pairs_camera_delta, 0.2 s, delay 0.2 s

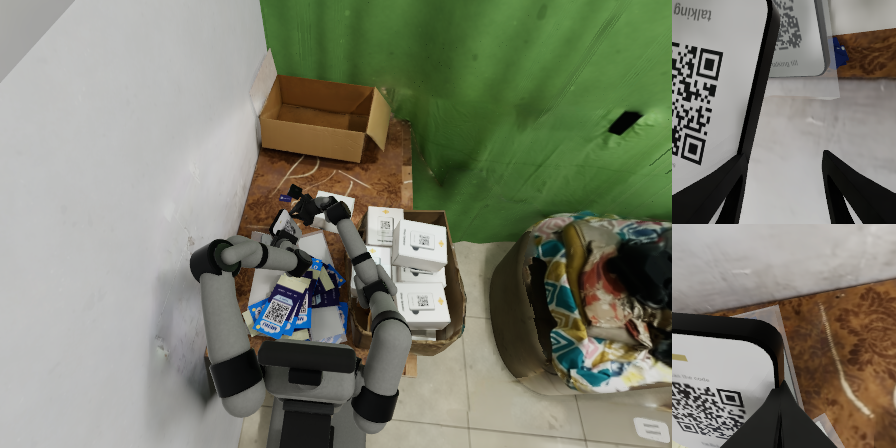R -165 -31 1271, -82 26 50, 17 -73 66, 0. L -215 74 1203, -51 -2 86, -44 87 -23, 47. Camera 1298, 2 -51 -86

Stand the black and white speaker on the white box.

R: position x=+61 y=-51 z=+22 rotation rx=-1.6 ry=+5.5 rz=+12.0 | L: position x=+69 y=-93 z=+34 rotation rx=+5.0 ry=+10.5 rz=+12.0 grip=+2
